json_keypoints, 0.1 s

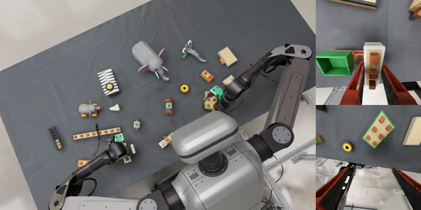R 192 -233 166, -11 5 -99, 13 -99 -6, 98. L 243 277 58, 0 0 -100, -19 -98 0, 31. Camera 151 139 1281, 18 -10 -98, -49 -87 0
{"right": {"points": [204.6, -239.0, 284.7, 184.0, -174.7, 169.3, 199.6, -291.6, 161.8]}, "left": {"points": [243.1, 276.6, 178.2, 238.5, 251.8, 58.1, 248.4, 302.0, 58.2]}}

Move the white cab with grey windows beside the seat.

{"left": {"points": [242.5, 276.2, 175.2, 238.9, 258.3, 55.1, 246.4, 295.9, 55.4]}}
